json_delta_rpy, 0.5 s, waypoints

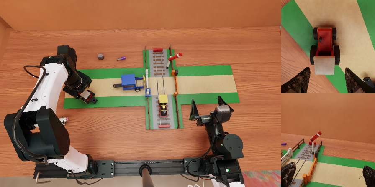R 245 -226 183, 99 9 -5, 9 -99 5, 96. L 335 289 93, 1 0 -100, 86 -52 1, 54. Camera 61 35 795, 34 -1 -94, -3 -100 0

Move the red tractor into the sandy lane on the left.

{"right": {"position": {"x": 0.0, "y": 0.0, "z": 0.1}}, "left": {"position": {"x": -12.2, "y": -0.9, "z": -34.9}, "rotation": {"roll": -0.1, "pitch": 2.5, "yaw": 0.3}}}
